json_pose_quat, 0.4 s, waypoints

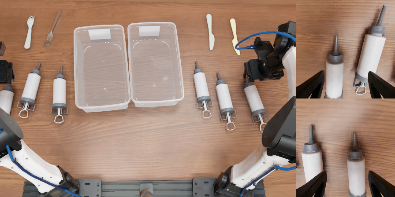R 370 -368 111, 12 1 -99, 12 -99 1, 59. L 352 477 113, 15 2 -99, 4 -100 -2, 60. Camera 22 35 892, 32 -4 -95, -1 -100 4
{"right": {"position": [0.370, -0.368, 0.111], "rotation": [0.000, -0.997, -0.059, -0.058], "gripper": 0.059}, "left": {"position": [0.352, 0.477, 0.113], "rotation": [0.010, -0.997, -0.022, -0.077], "gripper": 0.060}}

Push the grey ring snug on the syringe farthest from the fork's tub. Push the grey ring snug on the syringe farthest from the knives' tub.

{"right": {"position": [0.361, -0.345, 0.121], "rotation": [0.010, -0.996, -0.039, -0.077], "gripper": 0.060}, "left": {"position": [0.352, 0.454, 0.119], "rotation": [0.003, -0.994, -0.036, -0.099]}}
